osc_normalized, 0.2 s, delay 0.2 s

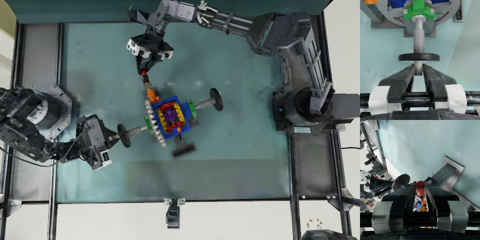R 119 97 123, -62 45 -64, 25 -66 -71, 13. L -102 183 121, 23 -54 -81, -93 -37 -1, 12. Camera -161 -10 797, 16 -2 -99, -2 -100 2

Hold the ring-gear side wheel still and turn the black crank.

[-0.010, 0.031, -0.007, 0.000, 0.000, 0.000, 0.69, 0.000, 0.000, 0.000, 0.000, 0.000, 0.000, 0.73]
